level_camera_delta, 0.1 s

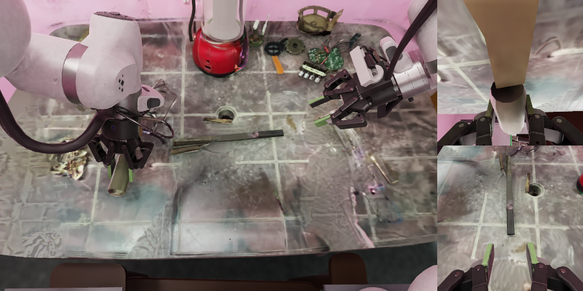R 239 618 374, -77 63 -9, -11 0 99, 48. L -211 667 238, -13 85 -51, 99 7 -14, 40. Camera 715, 1 91 42, 100 -1 0

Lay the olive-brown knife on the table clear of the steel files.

R493478500500499504499 L486508502500499496462
